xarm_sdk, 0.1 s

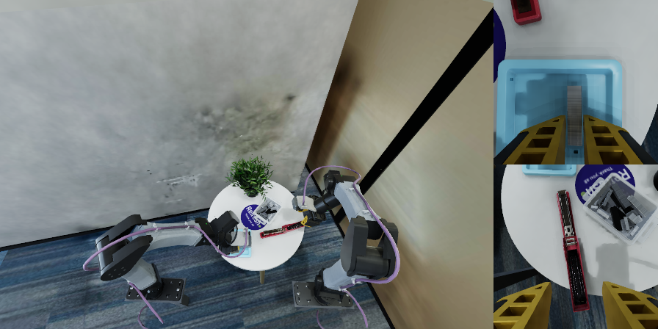R 253 -253 120, -4 54 -84, 100 7 -1, 42. L 163 12 20, 5 -45 -89, -100 -3 -4, 11. Camera -110 -50 884, 64 3 -77, 3 -100 -2
right.set_servo_cartesian([253.2, -252.7, 119.6, -179.5, -32.7, 93.6])
right.set_gripper_position(387)
left.set_servo_cartesian([162.8, 12.0, 20.1, -177.5, -27.1, -89.2])
left.set_gripper_position(104)

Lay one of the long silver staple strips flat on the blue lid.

right.set_servo_cartesian([253.0, -252.7, 119.5, -179.4, -32.7, 93.5])
right.set_gripper_position(388)
left.set_servo_cartesian([158.4, 12.7, 19.4, -178.0, -26.8, -90.3])
left.set_gripper_position(40)
